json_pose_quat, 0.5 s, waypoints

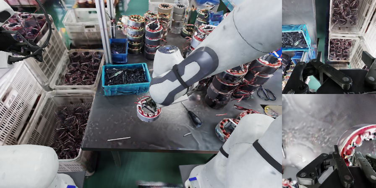R 333 -133 91, -1 -2 -100, -29 96 -2, 25. L 349 356 383, 45 -3 -89, -1 100 -4, 88. Camera -105 -1 719, 65 -6 -76, -6 -100 3
{"right": {"position": [0.333, -0.133, 0.091], "rotation": [0.007, 0.148, -0.989, 0.009], "gripper": 0.025}, "left": {"position": [0.349, 0.356, 0.383], "rotation": [0.231, -0.007, 0.973, -0.017], "gripper": 0.088}}

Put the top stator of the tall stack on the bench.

{"right": {"position": [0.348, -0.124, 0.058], "rotation": [-0.002, 0.144, -0.990, 0.000], "gripper": 0.000}}
